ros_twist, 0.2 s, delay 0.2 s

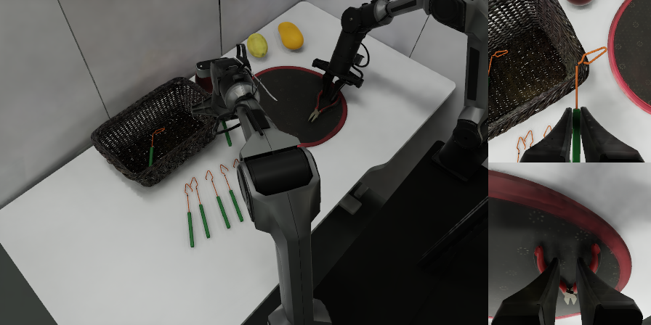R 352 -260 22, -6 33 -94, -99 -16 1, 18. L 430 68 144, 33 -18 -93, -51 -86 -1, 7. Camera -14 451 839, 38 -39 -84, -71 -71 1

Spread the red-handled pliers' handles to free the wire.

right_twist: {linear: {x: 0.000, y: 0.002, z: -0.001}, angular: {x: 0.00, y: 0.00, z: 0.00}}
right_gripper: {position: 0.049}
left_twist: {linear: {x: 0.102, y: 0.099, z: 0.000}, angular: {x: -0.03, y: -0.06, z: -0.14}}
left_gripper: {position: 0.000}
